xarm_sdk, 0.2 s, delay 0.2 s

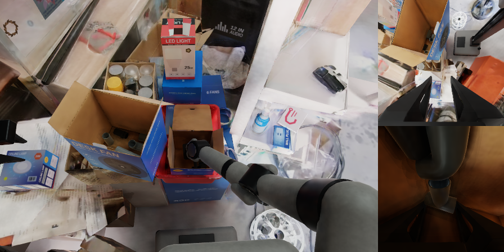R 462 -24 36, 37 -31 -87, 7 95 -31, 63. L 275 419 526, 18 -41 -89, -98 -6 -17, 40. Camera 44 49 1023, 48 -3 -87, -5 -100 0
right.set_servo_cartesian([462.5, -23.5, 35.6, -160.3, 22.0, -176.5])
right.set_gripper_position(594)
left.set_servo_cartesian([274.9, 419.2, 526.2, -169.2, -24.4, -90.9])
left.set_gripper_position(375)

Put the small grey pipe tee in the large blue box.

right.set_servo_cartesian([465.3, -29.9, 51.0, -159.4, 22.3, -176.2])
right.set_gripper_position(547)
left.set_servo_cartesian([274.9, 419.4, 526.3, -169.1, -24.3, -91.0])
left.set_gripper_position(378)
